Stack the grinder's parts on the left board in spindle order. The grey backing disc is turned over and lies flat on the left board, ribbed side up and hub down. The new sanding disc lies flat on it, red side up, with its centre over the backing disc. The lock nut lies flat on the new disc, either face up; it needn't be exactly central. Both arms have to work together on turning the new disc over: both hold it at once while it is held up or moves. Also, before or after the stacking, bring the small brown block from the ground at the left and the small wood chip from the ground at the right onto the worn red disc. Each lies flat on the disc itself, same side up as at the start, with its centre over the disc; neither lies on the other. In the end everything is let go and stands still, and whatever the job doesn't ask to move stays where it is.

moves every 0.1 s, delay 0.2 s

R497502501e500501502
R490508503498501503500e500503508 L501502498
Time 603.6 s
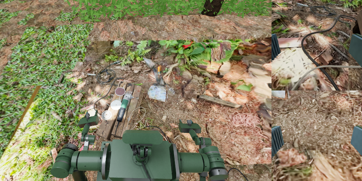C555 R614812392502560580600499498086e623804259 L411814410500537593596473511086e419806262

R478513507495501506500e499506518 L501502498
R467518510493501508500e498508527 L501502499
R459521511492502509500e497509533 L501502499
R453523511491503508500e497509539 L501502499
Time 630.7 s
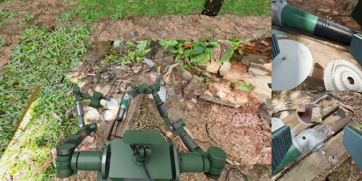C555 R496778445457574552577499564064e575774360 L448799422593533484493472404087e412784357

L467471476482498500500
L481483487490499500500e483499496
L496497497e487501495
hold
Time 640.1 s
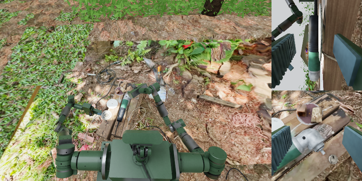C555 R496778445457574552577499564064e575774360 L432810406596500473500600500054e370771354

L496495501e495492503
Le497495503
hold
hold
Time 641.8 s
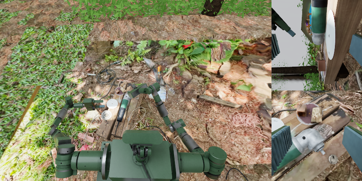C555 R496778445457574552577499564064e575774360 L435808429599500512500600502087e362771346

hold
hold
hold
hold
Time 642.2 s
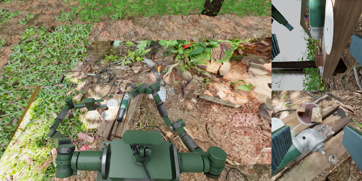C555 R496778445457574552577499564064e575774360 L436809431599500516500600501087e362772345

L507509502500500500463
L514518503500500500463
L516515503500500500473
L514509503500500500490
L510504502500500500495e502495508
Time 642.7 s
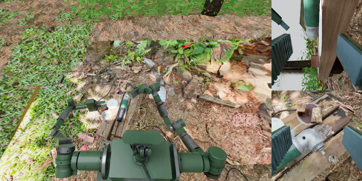C555 R496778445457574552577499564064e575774360 L439814431599500517500600499052e365774346

L507501501e498492507
L502499501501500500460
L501500500501500500460
L501500500500500500471
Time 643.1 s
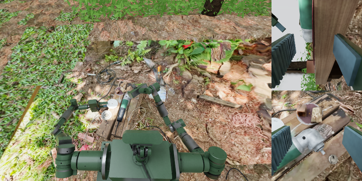C555 R496778445457574552577499564064e575774360 L443816431599500517500600499046e366773348

L500500500500500500490
hold
hold
hold
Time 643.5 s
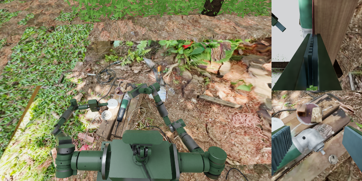C555 R496778445457574552577499564064e575774360 L443816432599500517500600500001e366773348

L498487496
L496474492500501499500
L494476487500504493500
L494482485500507488500
L496483482500508486500
L495482480500508485500
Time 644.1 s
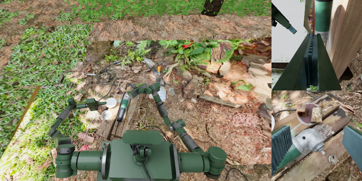C555 R496778445457574552577499564064e575774360 L441807429599496514504600501001e362771346

L494482479501509485500
L494482479501509486500
L495481479501508486500
L494482479501508486500
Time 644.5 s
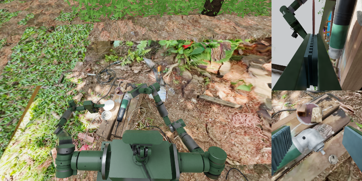C555 R496778445457574552577499564064e575774360 L438800419596472500528596498001e370775350

L497491488500505492500
L500497498
hold
hold
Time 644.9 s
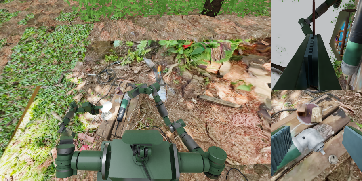C555 R496778445457574552577499564064e575774360 L437795412590458491542591496001e375776352

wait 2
R497501497499500502500e501500500
R487503491495501507500e501502498
R475505482490502514500e501505496
R466506474485503519500e502507494
R461506468481504522500e503509493
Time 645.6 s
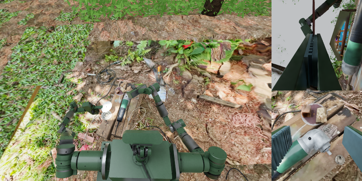C555 R492779443452573549577509563064e575775360 L437794412590458491542591496001e375776352

R459504463477505525500e503510492
R459501459473505526500e504512491
R462497459471506525500e503511491
R468493462470506522500e503510491
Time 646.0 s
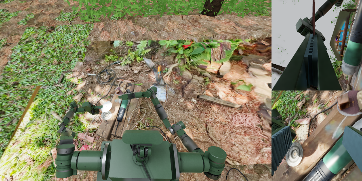C555 R475780428430564531570553548064e576779356 L437794412590458491542591496001e375776352

R475492468472505519500e502508492
R480491474474504516500e503508493
R487493481480503512500e502505495
R493496489489502507500e502504496
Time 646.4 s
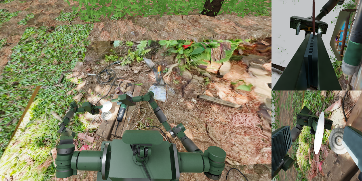C555 R463777414414549515551584516064e577782353 L437794412590458491542591496001e375776353

R497499496496501502500e500501499
hold
hold
hold
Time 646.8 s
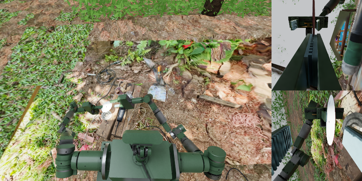C555 R459776409410542509542591497064e578784351 L437794412590458491542591496001e375776353

hold
R495505500e502498503
R484519500500499500500e505496508
R480532502e508494511
R487527505e507495509
R495512502e503498504
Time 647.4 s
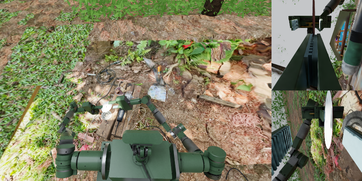C555 R454782408409541508541591496064e579783353 L437794412590458491542591496001e375776353

R499502501
hold
hold
hold
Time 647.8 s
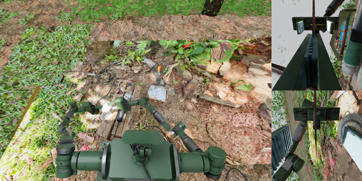C555 R452787409409542508542591496064e581782355 L437794412590458491542591496001e375776353

R500499500500500500460
R500500500500501500460
R500500500500500500460
R500500500500500500470
R500500500500501500484
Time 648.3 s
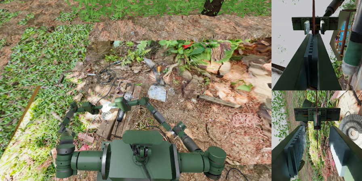C555 R452787410409542508541591496023e581782355 L437794412590458491542591496001e375776353

hold
hold
hold
R500500500520490498500 L500501500520490498500
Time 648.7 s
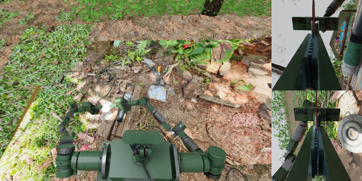C555 R452787409410542508542591497001e581782355 L437794412590458491542591495001e375776352

R500500500541481497500 L500500500541480496500
R501500500545479496500 L500500500545478496500
R500500500545479496500 L500501500545479496500
R500500501545479496500 L500501500545479496500
R500500500545479496500 L500499500546478496500e508510494
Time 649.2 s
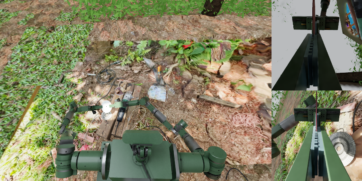C555 R452787410409541509540577549001e584780358 L436794412590458491541578548001e376778351

R500499500545479496500 L500500500546478496500
R501500500545479496500e501499501 L500501500546479496500
R500500499545479496500e499501499 L501500500545479496500
R499500499545479496500 L501500500545479496500
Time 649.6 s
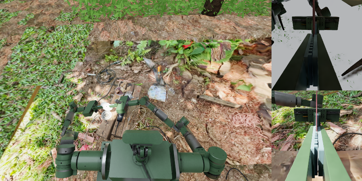C555 R452787410410542509519521596001e587777362 L436793412590458491519522596001e379781349

R500500500545479496500 L500500500546478496500
R501500499544479496500 L501500501545479496500
R500500499545479496500e497503497 L500500501546478495500
R500500500545479496500e494506494 L500500501545478495500
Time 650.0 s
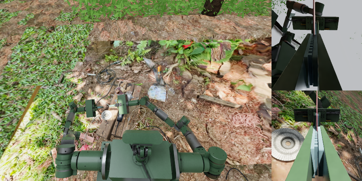C555 R452787410410542509482445581001e588776363 L437794412590458491483446582001e383784348

R499500499544479496500 L500501500544479496500
R500499499544479496500 L500500500545479497500
R500500499525488498500e498502498 L500499500525488498500
R500499500504498500500e495505495 L501501500504498499500
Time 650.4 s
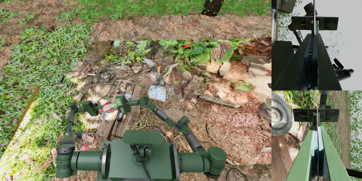C555 R453787411410542509461412527001e588777363 L437794411590457491461412528001e386786348

hold
hold
hold
hold
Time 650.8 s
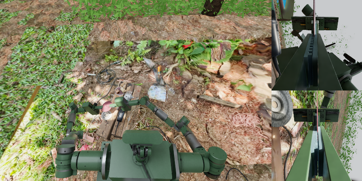C555 R453787411410542509458409503001e588777363 L437794411590457491457410504001e387786348

R500500499500500500540
R500500500500500500540
R500500500501500500526
R500500500501500500506
hold
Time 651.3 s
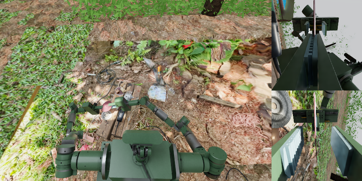C555 R452787410410542509458409504038e588777363 L437794412590457491457410503001e387786348

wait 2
R513489499
R526476498
R538471500500500500506
R544468500500500500506e529502501
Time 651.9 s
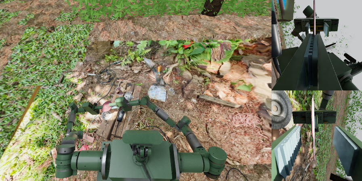C555 R455784409410542508458409503041e591777363 L437795412590457491457410503001e387786348

R546469501500501499508e527503499
R547468503500501500506
R547470501500500500508
R547469501500500500506
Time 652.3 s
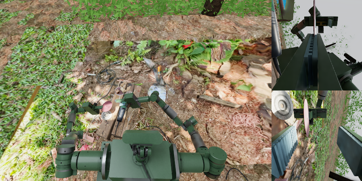C555 R471771409410542509458409503051e602776364 L437795412590457491457410503001e387786348

R547468500500500500508e525496500
R547468501500500500506e522498499
R546470500500501500508
R547469500500501500506
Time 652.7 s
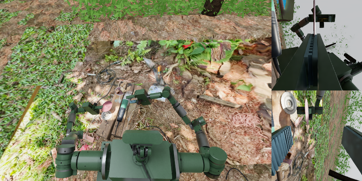C555 R494756409410542508458409503063e617774366 L437795412590457491457410503001e387786348

R526483501
R506496501e498501499
Re494503499
hold
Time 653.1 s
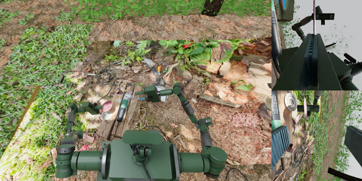C555 R508746409410542509458409503070e625771366 L437795412590457491457410503001e387786348

hold
hold
L499508496501503508500e492496501
L493527487504510525500e478486504
L481541481507515537500e468478507
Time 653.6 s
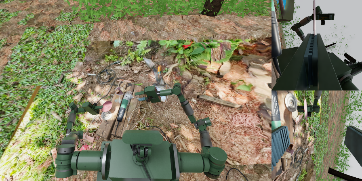C555 R508747408410542509458409504070e624772366 L437795412590457491457410503001e387786348

L477534485506512530500e473481506
L487515494502505513500e488491502
L496503499500501503500
hold
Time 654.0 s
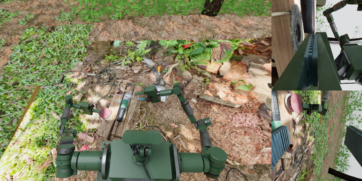C555 R508747408410542509458409504070e624772366 L430807406597499474498400500001e377779350

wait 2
L501509499
L502518499
L502515500
L500507501
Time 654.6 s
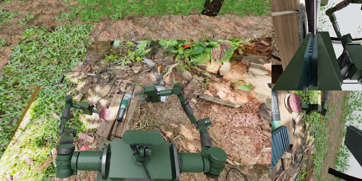C555 R508747408410542509458409504070e624772366 L430809406597500474500400499001e376778351

L500502501500500500540
L500501500500500500540
L500500500500500500532
L500500500500500500512
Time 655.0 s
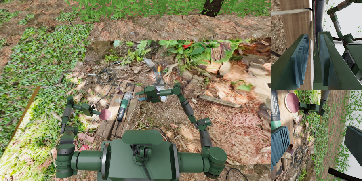C555 R508747408410542509458409504070e624772366 L430814405596500474500400500024e379777354

hold
hold
hold
hold
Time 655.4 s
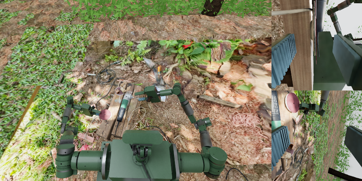C555 R508747408410542509458409504070e624772366 L430814405596500474500400500046e378776354

L489489503
L478477506
L484463507502500501500
L494455507503501501500
L513464508507504504500e488493499
L528470513512507508500e496487510
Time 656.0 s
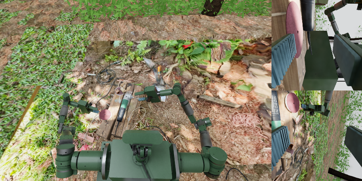C555 R508747408410542509458409504070e624772366 L425802408596501473500400499046e374774353

L535471515514508509500
L536471517515508509500
L535472516514507508500
L537470516514507508500
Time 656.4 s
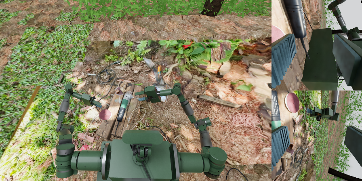C555 R508747408410542509458409504070e624772366 L436789413592516465510402481046e373770357

L537471516514508509505
L535471517514508509505
L536470517515508509500
L537470517515508508500
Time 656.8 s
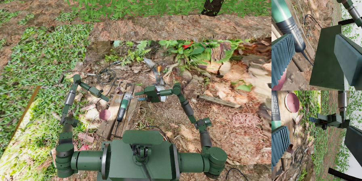C555 R508747408410542509458409504070e624772366 L452777420585536461519410460050e381761367

L536470517514507508500
L536470516514507509500
L537471516514508509500
L537470517514508508500
